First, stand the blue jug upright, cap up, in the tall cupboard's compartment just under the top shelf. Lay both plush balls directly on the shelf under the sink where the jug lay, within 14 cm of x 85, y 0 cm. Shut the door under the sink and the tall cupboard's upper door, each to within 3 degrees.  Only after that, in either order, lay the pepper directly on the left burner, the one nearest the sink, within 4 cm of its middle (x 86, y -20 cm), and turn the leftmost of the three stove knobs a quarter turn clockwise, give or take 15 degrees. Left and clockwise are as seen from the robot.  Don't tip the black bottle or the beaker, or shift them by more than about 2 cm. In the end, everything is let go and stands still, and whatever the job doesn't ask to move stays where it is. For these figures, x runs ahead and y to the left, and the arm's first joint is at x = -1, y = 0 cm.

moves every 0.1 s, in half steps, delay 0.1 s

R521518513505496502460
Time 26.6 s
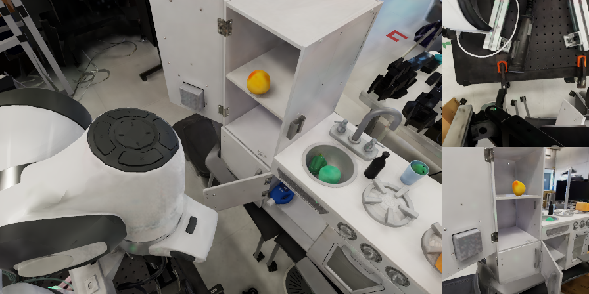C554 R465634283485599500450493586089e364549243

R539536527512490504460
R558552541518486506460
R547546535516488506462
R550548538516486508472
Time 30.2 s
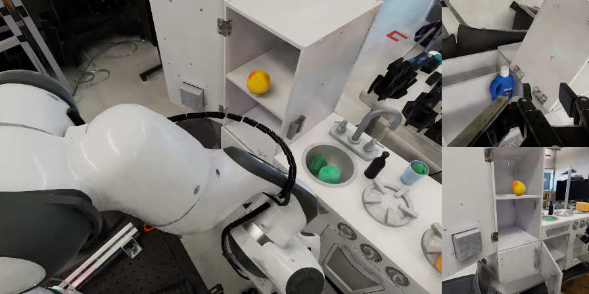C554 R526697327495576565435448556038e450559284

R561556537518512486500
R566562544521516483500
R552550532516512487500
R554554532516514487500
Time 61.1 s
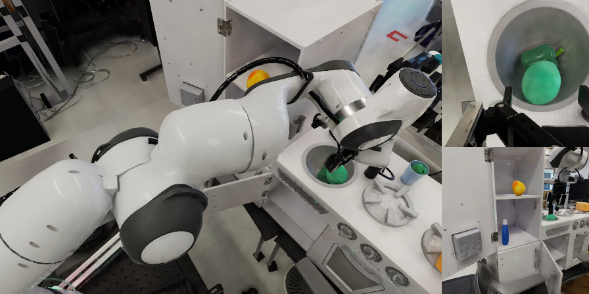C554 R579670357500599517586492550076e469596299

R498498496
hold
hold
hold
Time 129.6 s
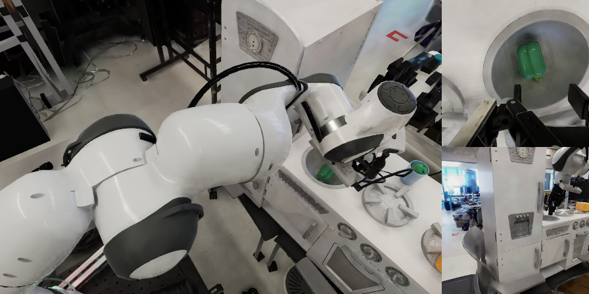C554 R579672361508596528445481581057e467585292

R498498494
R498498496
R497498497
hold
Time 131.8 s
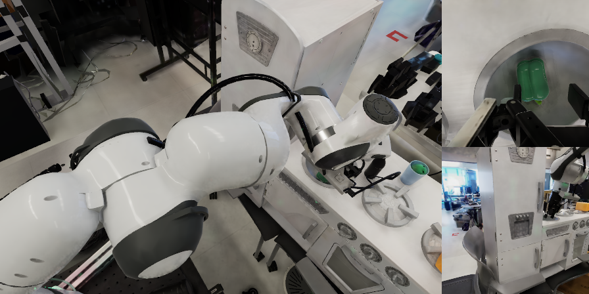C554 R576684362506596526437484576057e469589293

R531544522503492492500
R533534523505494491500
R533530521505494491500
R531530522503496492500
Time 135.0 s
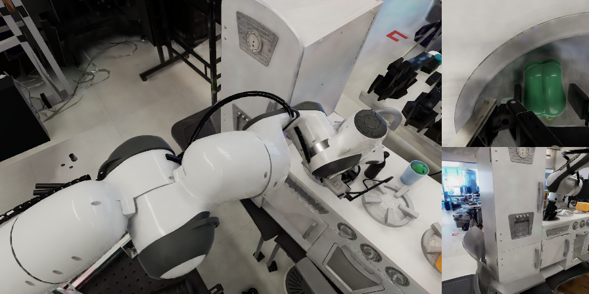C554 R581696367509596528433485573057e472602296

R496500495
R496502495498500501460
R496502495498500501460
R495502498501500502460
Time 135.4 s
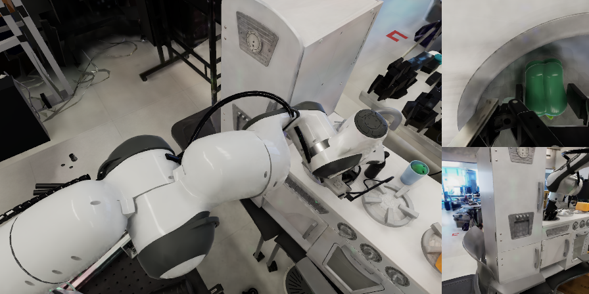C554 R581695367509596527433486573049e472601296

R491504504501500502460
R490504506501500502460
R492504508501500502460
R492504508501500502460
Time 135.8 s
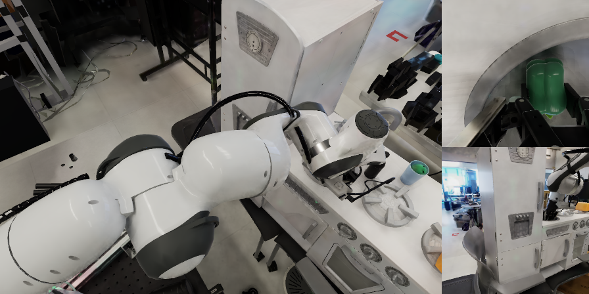C554 R581695366509596527433486573043e472601296

R493504509
R495504509
R495504509
R495504509
R493480503
R490458496
R490430487
R492404482
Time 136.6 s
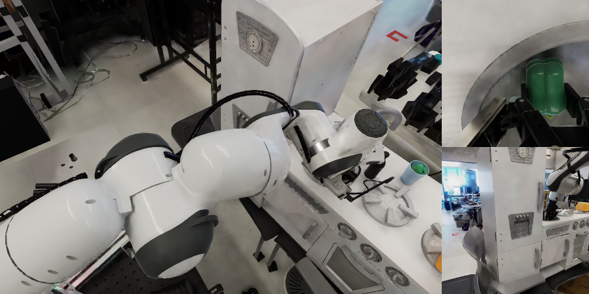C554 R580694366509596526433486573043e471599295

R496378474
R495364472
R495396478
R496432484
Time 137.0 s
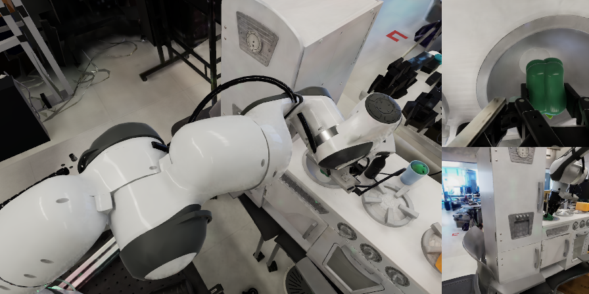C554 R580680363508596526433486573042e469590293

R497468493
R501488497
R504492500
R507488501
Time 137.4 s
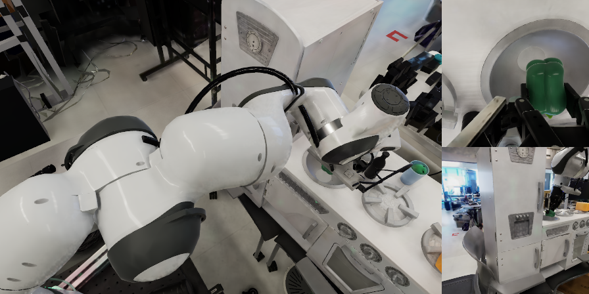C554 R578675361507596526433486573042e468586292

R509486501
R511488500
R509490501
R507494501
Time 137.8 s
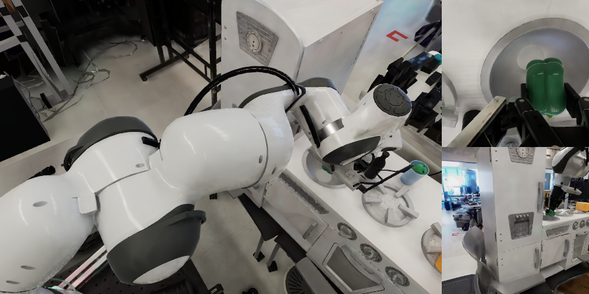C554 R578674361507596527433485573042e468585291

R505498502
R505502502
R504502500
R504502500
R504502500
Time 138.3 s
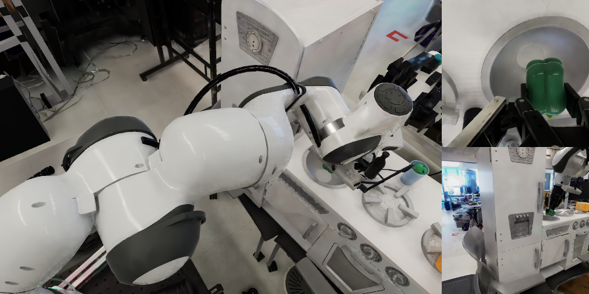C554 R578673361508596527433485573042e468585291

R505502502
R505502502
R503502503
R503502503
R503504503
R503504503
R503504503
R501504502
R501504502
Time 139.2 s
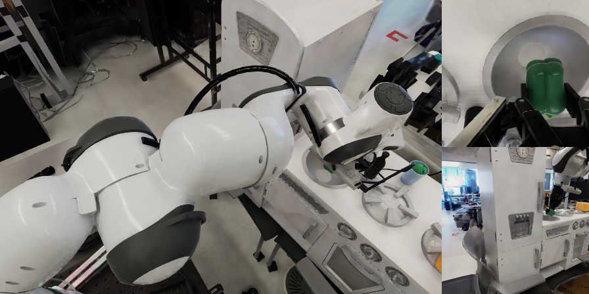C554 R579673361508596527433485573042e468585291

hold
hold
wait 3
R508486473504510498490
R515472448507520495490
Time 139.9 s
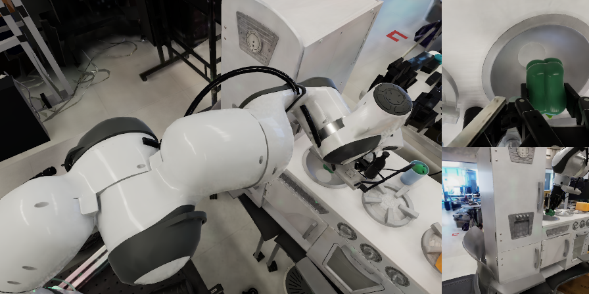C554 R579674362509596527434485573042e468586291

R518462423507526495490
R515456405509532496490
R512452398510534498490
R504456410511532500490
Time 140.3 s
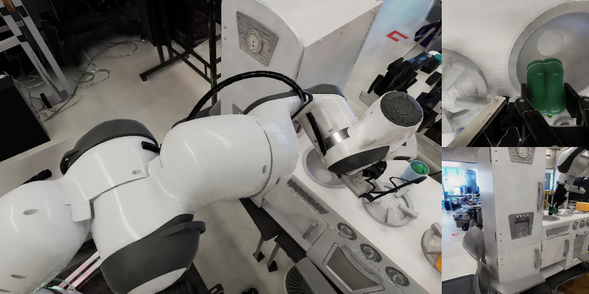C554 R587670354517594529443486581042e468583288

R513464417511534500490
R524472423510536498490
R525482435510532498490
R537490443510532498490
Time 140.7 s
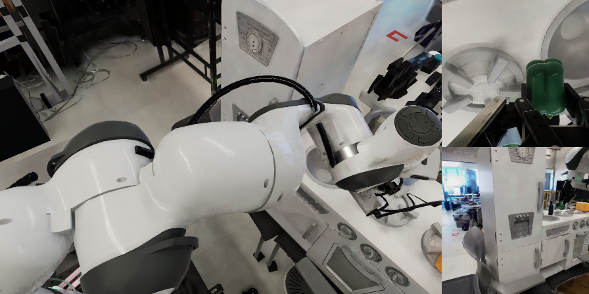C554 R593665343525592530456483588042e468579283

R550494449512534497490
R557498455512534497490
R564510462512532497490
R568518470512528497490
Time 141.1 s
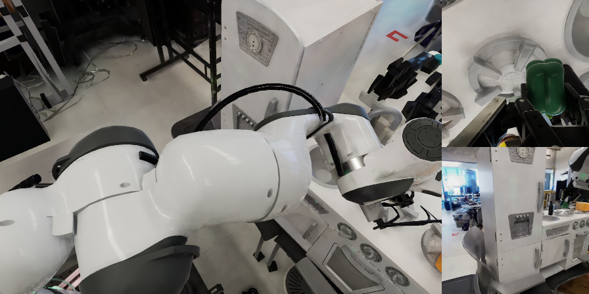C554 R600663335532590528471481594042e469581282

R564524478510524498490
R552520485510518498490
R542522491508512499490
R533522497506510500490
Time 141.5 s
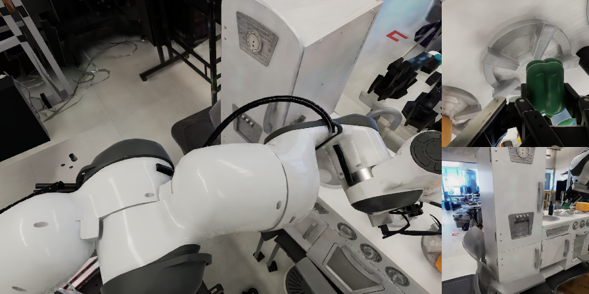C554 R608667332536589527481478596042e472587282

R527520497506508500490
R523520497504506498490
R518516497504504498490
R514516496
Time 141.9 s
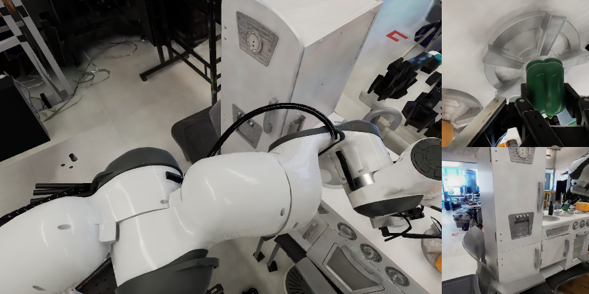C554 R611670332538588528484477596042e474592283

R510516498
R506512498
R506510498
R503510497
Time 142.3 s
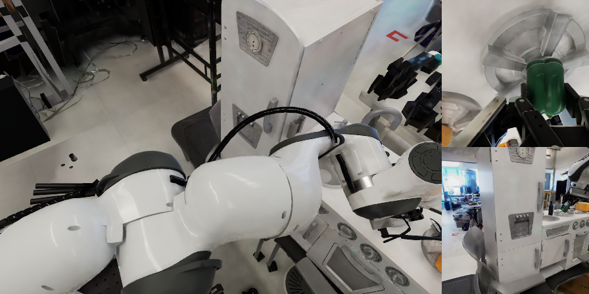C554 R613672332539588528484477596042e475595283

R502508495
R501508493
R501508493503502501516
R501508493503502501516
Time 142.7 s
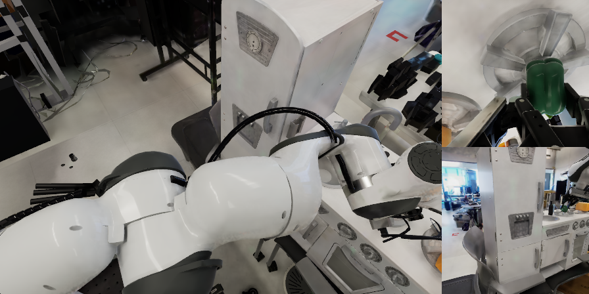C554 R613672332539588528484476596042e475595283

R501508493503502501516
R500506494501502502510
hold
R500496500
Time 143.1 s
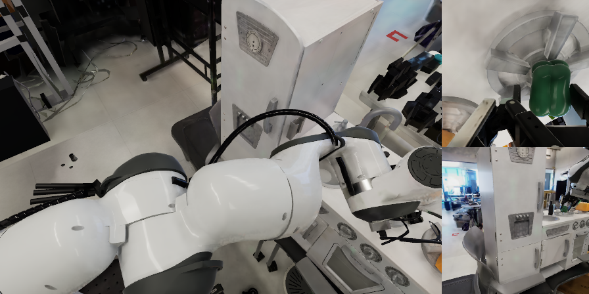C554 R613674331539588528486476596058e475596283

R500494504
R497496503
R497498503
hold
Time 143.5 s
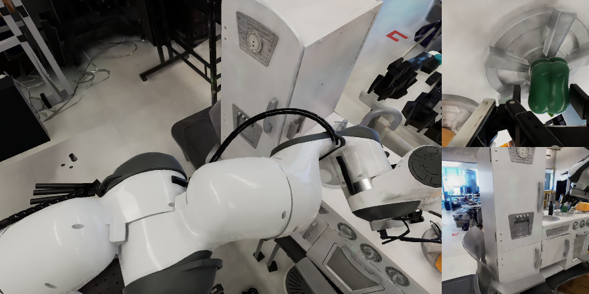C554 R613673332539588528486475596059e475596283

hold
R497500497
R497502497
hold
hold
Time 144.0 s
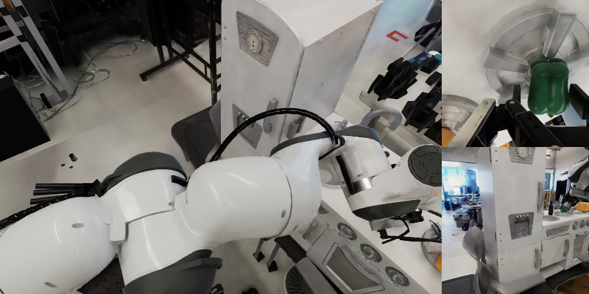C554 R613673332539588528486476596059e475596283

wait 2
R485468489502502499500
R467438479
R442428474508516494500
R416428470511528491500
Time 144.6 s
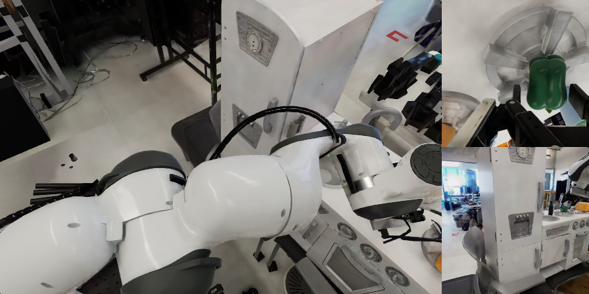C554 R613670331540587528486475596059e474593283

R416452474510526494500
R397472476510532494500
R389480477514540492500
R380482478517548489468
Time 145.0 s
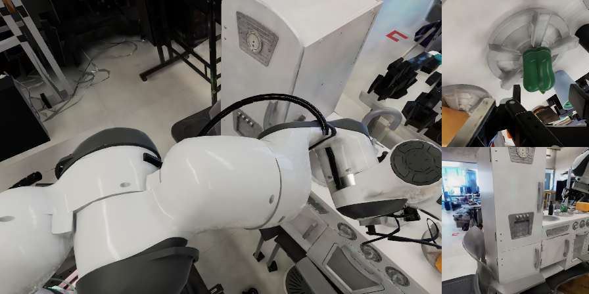C554 R607662329548583528497469595059e467578282

R373480477519550488468
R369476477519550488471
R368472475519550488481
R371470476520552485490
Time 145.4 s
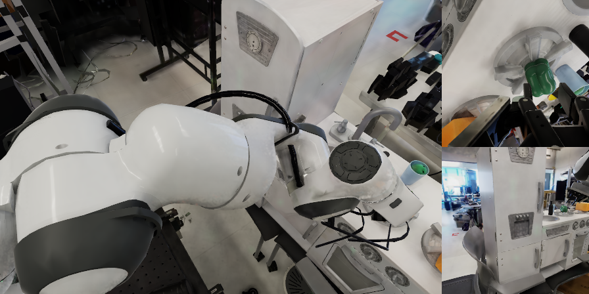C554 R596660327560577522516461591032e457567286

R372470478522552484500
R371470482524550486500
R372472484526548489500
R372472484528546499500
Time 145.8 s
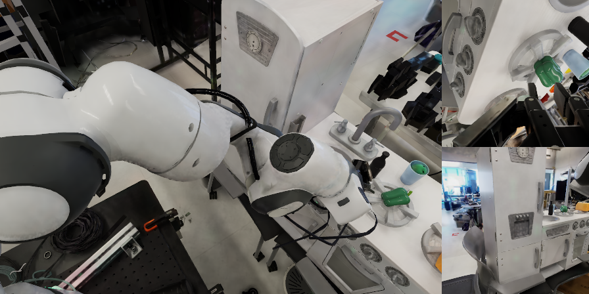C554 R582656324570570512535452580026e444559295

R372470484532542508500
R380470487534532520500
R386476487537524532500
R395480487537514541500
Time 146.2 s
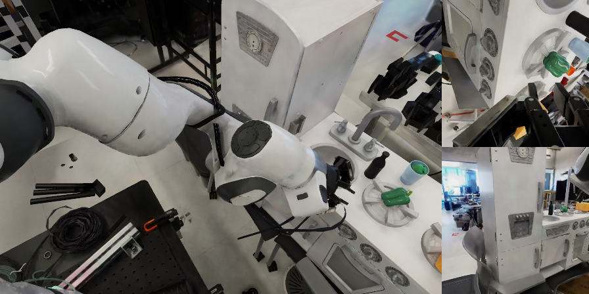C554 R568652323570571507551443565026e430554301

R403478491539508547500e445436404
R405478496539504547500e455442397
R408476504539502547500
R419498503539494536500
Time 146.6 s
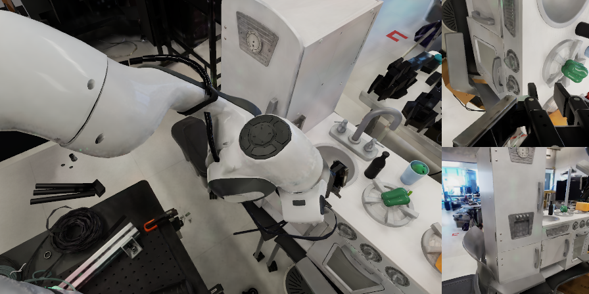C554 R558649320554583515567447551026e424547292

R430518499541488526500
R461540495532482504500
R479540491520484492500
R498546490509484481500
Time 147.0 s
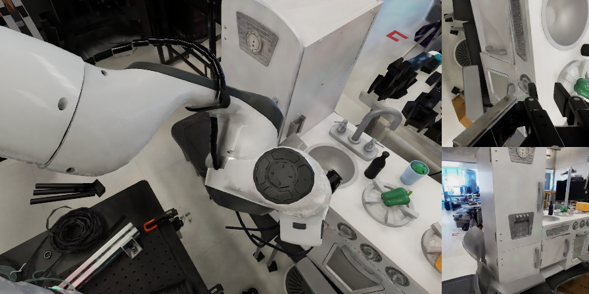C554 R551651320543584534571446544026e423544284

R505542491502488480500
R506536489498494484500
R517542484496494480500
R520538485494496481500
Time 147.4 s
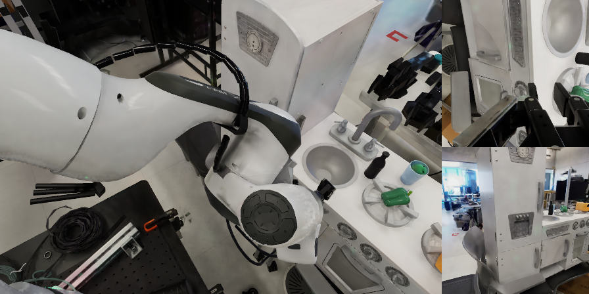C554 R551656320547578542563437545026e426545284

R531550481496492474500
R530548479493494477500
R536560476494492470500
R529552481494492476500
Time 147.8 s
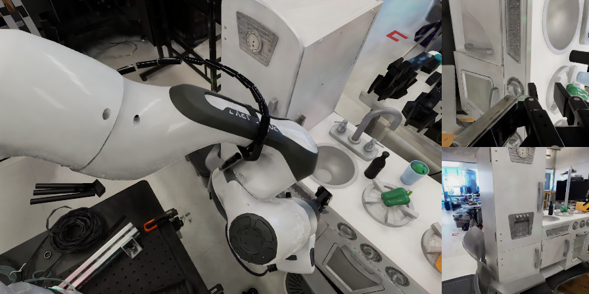C554 R554661318555571544553429547026e430548287

R535566481496488469500
R542578476496486465500
R549590471498484458500
R550600464497484456500
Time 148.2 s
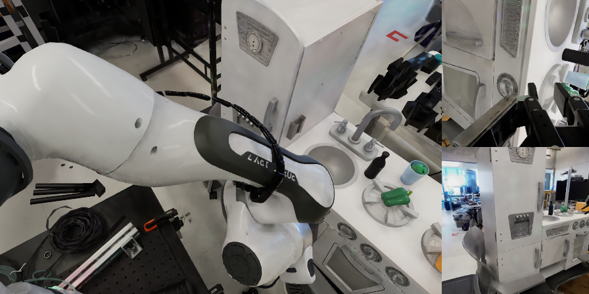C554 R559667318564559549537420548026e436552291

R549606462494484455500
R533586469494488470500
R526584474494490474500e565564521
R525574481496490476500e561562511
